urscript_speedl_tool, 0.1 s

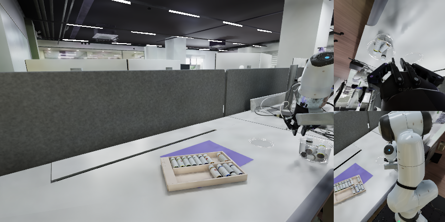R 570 269 677, 23 87 42, -94 9 33, 26. Camera 383, -1 23 97, 100 3 0

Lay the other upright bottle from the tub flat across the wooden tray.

speedl(in_tool([-0.060, -0.213, 0.044, 0.05, -0.67, 0.34]), a=5)
rq_move(178)
